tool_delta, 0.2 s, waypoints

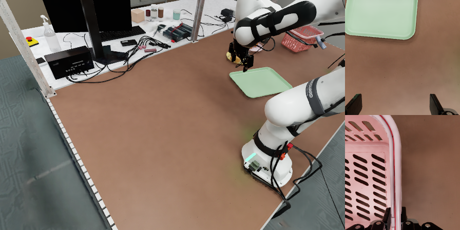R 1146 613 1682, -1 100 0, -49 0 87, 17. L 386 514 812, 28 95 14, 43 0 -91, 89. Camera 767, 7 75 66, 100 -10 0

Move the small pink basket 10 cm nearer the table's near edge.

R498501500501499500483 L500500500500500500500
